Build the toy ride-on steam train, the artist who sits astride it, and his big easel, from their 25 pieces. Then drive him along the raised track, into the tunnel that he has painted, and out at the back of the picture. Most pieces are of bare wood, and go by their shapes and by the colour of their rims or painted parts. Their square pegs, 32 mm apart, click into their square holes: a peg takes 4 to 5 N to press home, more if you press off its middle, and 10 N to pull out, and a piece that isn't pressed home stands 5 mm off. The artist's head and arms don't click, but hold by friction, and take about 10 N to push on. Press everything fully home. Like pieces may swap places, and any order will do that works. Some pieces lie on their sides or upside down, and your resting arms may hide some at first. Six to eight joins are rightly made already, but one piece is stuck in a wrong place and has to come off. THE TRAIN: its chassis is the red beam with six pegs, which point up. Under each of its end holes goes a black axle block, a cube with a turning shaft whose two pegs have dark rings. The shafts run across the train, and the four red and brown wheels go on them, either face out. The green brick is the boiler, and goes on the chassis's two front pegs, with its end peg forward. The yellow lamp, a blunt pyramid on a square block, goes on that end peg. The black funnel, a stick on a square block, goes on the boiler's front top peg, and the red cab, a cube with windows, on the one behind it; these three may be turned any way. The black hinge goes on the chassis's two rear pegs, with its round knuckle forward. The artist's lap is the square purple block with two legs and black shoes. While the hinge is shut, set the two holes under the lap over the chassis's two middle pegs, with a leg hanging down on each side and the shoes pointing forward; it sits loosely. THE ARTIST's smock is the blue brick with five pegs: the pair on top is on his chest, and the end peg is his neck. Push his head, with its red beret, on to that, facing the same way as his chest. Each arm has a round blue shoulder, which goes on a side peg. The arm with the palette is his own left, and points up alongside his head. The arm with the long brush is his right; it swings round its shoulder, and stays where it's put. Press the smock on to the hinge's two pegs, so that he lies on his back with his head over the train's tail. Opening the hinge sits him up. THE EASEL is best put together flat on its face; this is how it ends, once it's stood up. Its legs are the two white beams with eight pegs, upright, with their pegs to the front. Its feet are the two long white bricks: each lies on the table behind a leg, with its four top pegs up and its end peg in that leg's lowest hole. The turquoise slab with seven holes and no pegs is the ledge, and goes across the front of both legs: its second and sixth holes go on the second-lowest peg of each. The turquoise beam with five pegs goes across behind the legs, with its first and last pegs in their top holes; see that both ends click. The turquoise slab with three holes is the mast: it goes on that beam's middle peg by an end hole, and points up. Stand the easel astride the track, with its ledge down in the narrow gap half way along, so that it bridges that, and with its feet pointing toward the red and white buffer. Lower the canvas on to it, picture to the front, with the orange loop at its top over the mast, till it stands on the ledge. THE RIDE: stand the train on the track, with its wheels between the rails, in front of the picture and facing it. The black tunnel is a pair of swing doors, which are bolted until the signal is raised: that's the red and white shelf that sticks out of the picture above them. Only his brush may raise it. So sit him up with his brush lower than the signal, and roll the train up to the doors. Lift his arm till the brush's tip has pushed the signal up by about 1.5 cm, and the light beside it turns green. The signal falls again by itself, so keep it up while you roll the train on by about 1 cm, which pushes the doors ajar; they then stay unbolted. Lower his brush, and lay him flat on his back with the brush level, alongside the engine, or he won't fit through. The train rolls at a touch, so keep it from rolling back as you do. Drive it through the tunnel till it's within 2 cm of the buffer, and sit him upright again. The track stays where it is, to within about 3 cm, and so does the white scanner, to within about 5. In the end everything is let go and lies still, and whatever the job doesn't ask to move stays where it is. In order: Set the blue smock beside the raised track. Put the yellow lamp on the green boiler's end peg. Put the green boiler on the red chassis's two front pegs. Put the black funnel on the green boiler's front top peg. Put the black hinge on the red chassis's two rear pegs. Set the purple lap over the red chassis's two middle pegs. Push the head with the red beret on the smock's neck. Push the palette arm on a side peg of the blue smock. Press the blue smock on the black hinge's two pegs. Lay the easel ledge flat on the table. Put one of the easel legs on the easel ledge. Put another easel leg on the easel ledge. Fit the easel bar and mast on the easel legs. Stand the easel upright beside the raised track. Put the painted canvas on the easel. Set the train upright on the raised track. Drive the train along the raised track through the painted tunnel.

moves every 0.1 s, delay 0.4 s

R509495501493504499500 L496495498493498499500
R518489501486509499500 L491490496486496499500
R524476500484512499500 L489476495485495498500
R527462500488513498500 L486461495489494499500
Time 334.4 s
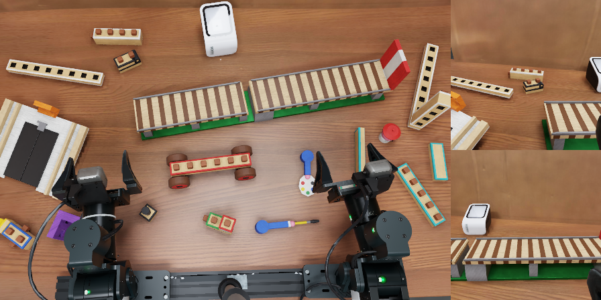C571 R560676311480503598598505519103 L438677305485508599599497516103

R529463499487514498500 L486462495488494498500
R529466499486514497500 L487466496487494498500
R529466498486514497500 L488466497487495497500
R530467497486514497500 L488466497487495497500
R530467496486513497500 L487467498487495496500
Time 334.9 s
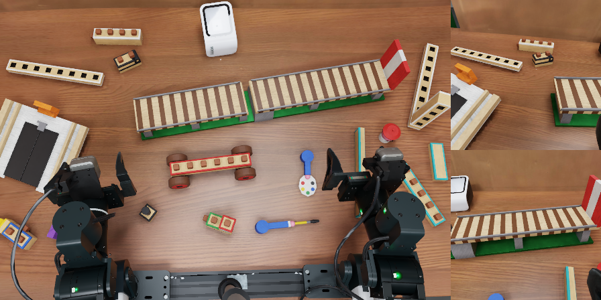C571 R568676311494533594600508504103 L434677303479537591597499523103

R529468495486513497500 L489467499488495496500
R523471497490509496500 L491471500492497496500
R517475499495507496500 L494475502497498497500
R513479498497505496500 L496479501499499498500
R512481497498504497500 L497481501499499499500
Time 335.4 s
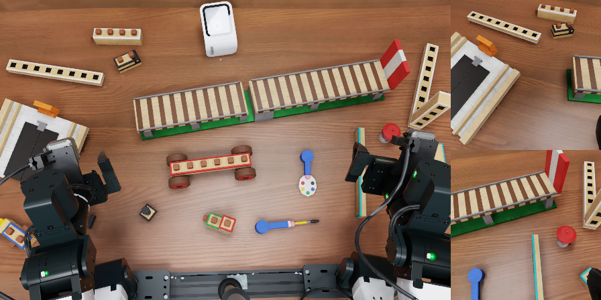C571 R579669308510561579598506483103 L429670300475562574595501531103

R512481498498504497500 L496481501499499499500
R511482498498504497500 L496480501499499499500
R509483499499503497500 L496482501500499499500
R507484500501502497500 L498483502
R505486501503501497500 L499485502503500500500
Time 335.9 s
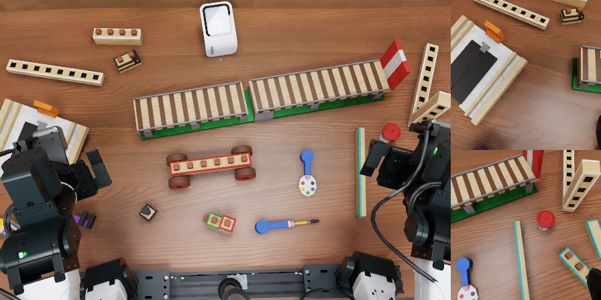C571 R583665307516569570597503475103 L427667300475571566594501534103

R504487501503500497500 L500485502504501500500
R504487500503500497500 L500486502504501501500
R503487500503500497500 L500486502504501501500
R503487501503500497500 L500486502504501501500
R502487501503500497500 L500486502504501501500
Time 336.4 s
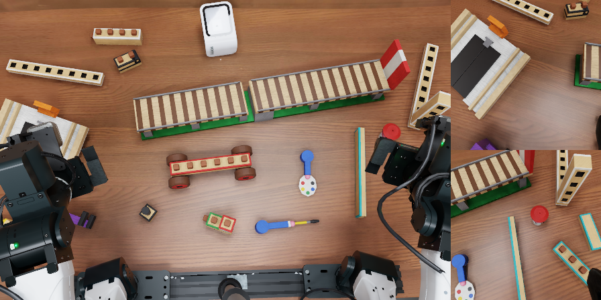C571 R585665307517572567596502473103 L426666300475573564593501535103

R502487501503500497500 L500486502504501501500
R503487501503500497500 L500486502504501501500
R503487501503500498500 L500486502504501501500
R502487501503500498500 L500488501503500501500
R502487501503500498500 L500493500
R502487500504500498500 L500497500
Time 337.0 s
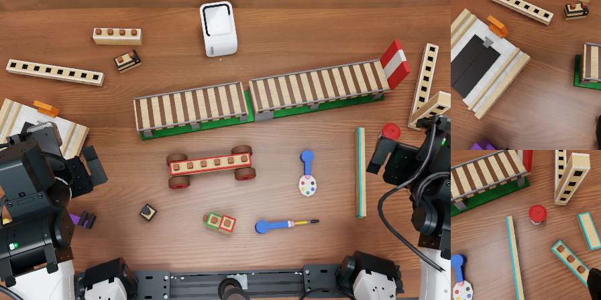C571 R585665307518572567596502473103 L426665300475573564594500535103

R501487500504500498500
R501487500503500498500
R501487500503500498500 L500498499
R502487500504500498500 L500498499
R502486501504500497500
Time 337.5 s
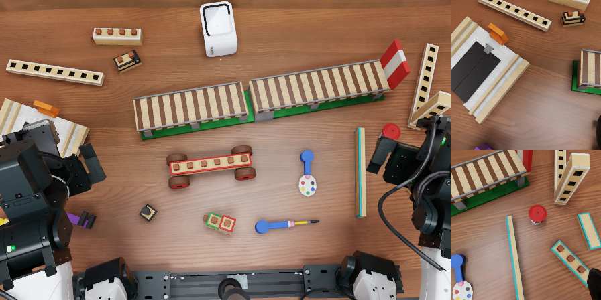C571 R585665307518573566596502472103 L426663300475571566594500535103

R501486501504500498500
R502486501504500498500
R502486501504500497500
R501486501504500498500
R502486501504500498500
R502486501504500498500
R501486501504500498500
R501486501504500498500 L488509499495496498500
R501486501504500498500 L476518498490491497500
R502486501504500498500 L474520499490491497500
R502486501504500498500 L474524496488491496460
R501489501503500498500 L471525493488491496460
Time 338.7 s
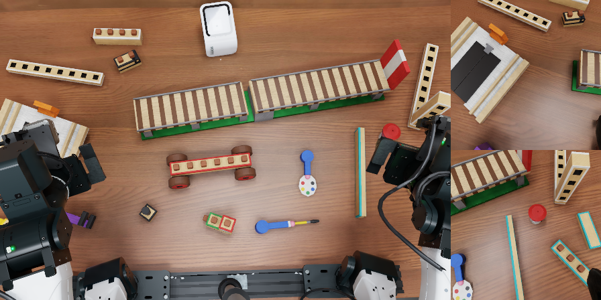C571 R585665307518573566596501472103 L425663300474572565593500536103

R501490500503500498500 L474521492490492496475
R501490500503500498500 L475521490490492495493
R502491500503500498500 L474523488489491494500
R502491500503500498500 L476521489490492494500
R501490500503500498500 L477523486490492493500
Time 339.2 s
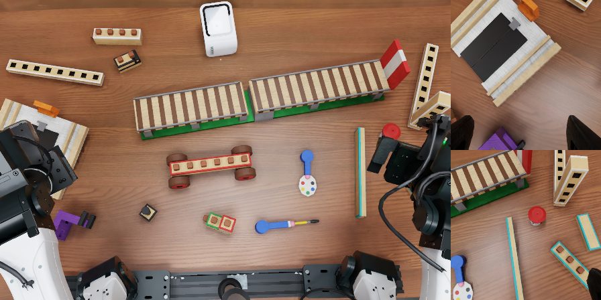C571 R585664307518572567596501472103 L413673298470584546586502552061

R501490500503500498500 L476524483490491493500
R501491500503500498500 L478522484491492493500
R501491500503500498500 L480524481491492492500
R502491500503500498500 L479524478491491491500
R502491500503500498500 L481523479492492491500
